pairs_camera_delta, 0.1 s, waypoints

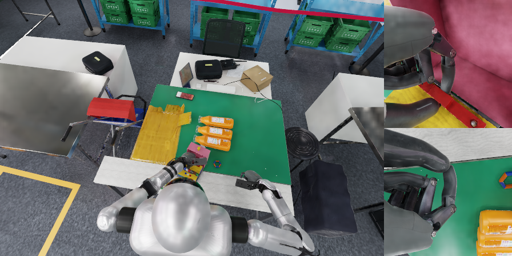R 306 325 1192, -49 37 79, -24 -93 29, 0, tips 27 114 92, 9 123 135, -4 97 79, -24 102 82, -45 98 76. L 10 251 1367, 29 55 78, -48 79 -39, 10, tips 7 -111 107, -3 -123 138, -11 -95 78, -31 -98 78, -52 -94 71. Camera 1341, 3 -54 -84

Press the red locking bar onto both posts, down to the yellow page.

R: position x=+0 y=+0 z=+0 rotation rx=+0.0 ry=+0.1 rz=-0.2 thumb thumb_x=+0 thumb_y=+0 thumb_z=+0 index index_x=+0 index_y=+0 index_z=+0 ring ring_x=+0 ring_y=+0 ring_z=+0 | L: position x=-1 y=-6 z=-12 rotation rx=-0.2 ry=-0.3 rz=+0.2 grip=+10 thumb thumb_x=-2 thumb_y=+3 thumb_z=+5 index index_x=+0 index_y=-1 index_z=+1
